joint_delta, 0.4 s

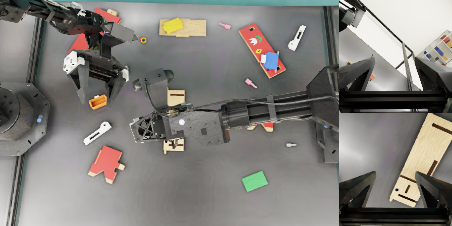R joints 7 31 -10 -18 60 83, -6 53 62, 25 19 -95, 38 -92 -8, 60. L joints 43 26 35 -61 113 110, 24 197 149, -98 -13 12, -1 71 70, 60. Camera -173 14 812, 25 2 -97, 3 -100 -1

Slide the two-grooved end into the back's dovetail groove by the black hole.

R635511539219317467474 L500500500500500500501
